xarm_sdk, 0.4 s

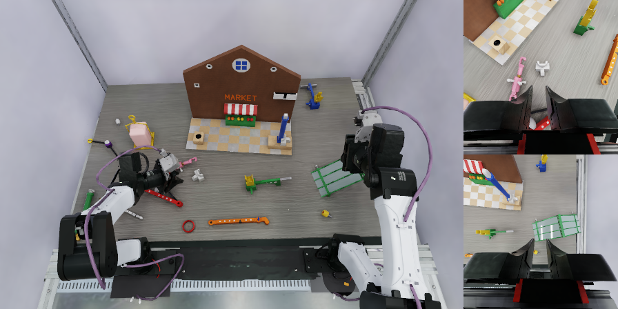R 243 -319 235, 76 -1 -65, 0 -100 1, 26. L 272 205 62, 47 -75 -47, -86 -51 -4, 27. Camera -162 7 966, 50 1 -87, -1 -100 -2
right.set_servo_cartesian([243.4, -319.5, 235.4, 179.0, -49.5, 0.9])
right.set_gripper_position(255)
left.set_servo_cartesian([271.8, 204.8, 62.2, -174.9, -61.5, -63.8])
left.set_gripper_position(262)

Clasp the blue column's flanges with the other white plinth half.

right.set_servo_cartesian([243.4, -319.4, 235.5, 179.1, -49.5, 1.0])
right.set_gripper_position(256)
left.set_servo_cartesian([273.6, 190.2, 49.6, -178.5, -62.0, -61.1])
